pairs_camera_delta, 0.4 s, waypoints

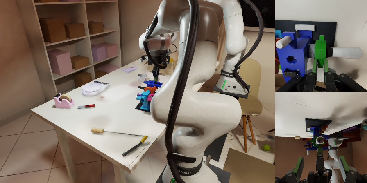R 175 -202 1374, -18 85 -49, 98 12 -15, 71. L 127 -86 1198, 2 89 45, 31 -43 85, 11. Camera 642, -1 -88 -48

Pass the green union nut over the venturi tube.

R: position x=+0 y=+0 z=+0 rotation rx=+0.0 ry=+0.1 rz=+0.0 grip=-1 | L: position x=-22 y=+3 z=+3 rotation rx=-9.1 ry=+12.1 rz=-18.5 grip=-11
